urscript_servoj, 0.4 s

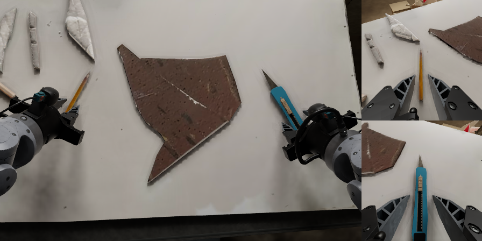R joints 64 33 -109 -111 42 29 -3, 310 -233 13, 50 26 -82, 48 -88 1, 47. L joints 66 -21 -13 -109 -68 15 20, 333 208 11, 51 -26 -82, -45 -89 0, 27. Camera 152 -2 854, 18 -1 -98, 0 -100 1
servoj([1.1154, 0.5758, -1.8998, -1.9343, 0.7293, 0.4983, -0.0447]) # right
rq_move(103) # right
servoj([1.1569, -0.3600, -0.2347, -1.9072, -1.1901, 0.2663, 0.3544]) # left
rq_move(167) # left

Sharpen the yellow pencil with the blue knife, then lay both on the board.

servoj([1.1370, 0.5903, -1.9152, -1.9176, 0.7194, 0.5009, -0.0353]) # right
rq_move(104) # right
servoj([1.1515, -0.3734, -0.2349, -1.8917, -1.1877, 0.2692, 0.3516]) # left
rq_move(171) # left
